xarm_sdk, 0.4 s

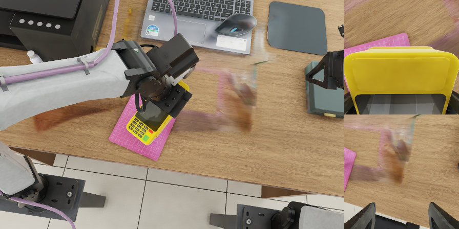R 296 -291 260, 28 28 -92, 16 -96 -24, 53. L 269 24 119, 28 -21 -94, -50 -86 4, 76. Camera -3 8 714, 35 -1 -94, 14 -99 6
right.set_servo_cartesian([296.0, -291.4, 260.1, -165.4, -18.2, 4.8])
right.set_gripper_position(499)
left.set_servo_cartesian([268.7, 23.8, 118.6, 177.3, -20.4, -29.4])
left.set_gripper_position(724)

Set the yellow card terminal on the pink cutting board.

right.set_servo_cartesian([297.8, -292.5, 257.7, -165.6, -17.8, 4.7])
right.set_gripper_position(508)
left.set_servo_cartesian([283.8, 63.5, 89.6, 179.5, -16.6, -5.9])
left.set_gripper_position(339)
